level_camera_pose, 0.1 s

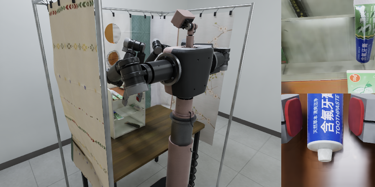R -104 459 1399, -54 77 34, 68 16 72, 50. L -66 499 1184, -18 95 26, -83 -1 -56, 106. Camera 805, 0 34 94, 100 0 0
R474615600446577534568516572050 L484625546482595526417499444106

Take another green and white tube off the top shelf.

R475613599446577534568516572049 L483625547481595526419500441106
